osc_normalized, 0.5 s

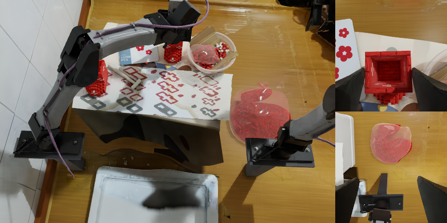R 281 -442 305, 48 -1 -88, 0 -100 1, 87. L 418 -19 111, 83 -3 -56, -5 -100 -1, 69. Camera -252 -9 868, 41 1 -91, 3 -100 1

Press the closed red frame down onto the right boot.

[0.000, 0.000, 0.000, 0.000, 0.000, 0.000, -1.00, 0.005, -0.007, 0.122, -0.019, -0.010, -0.003, -1.00]
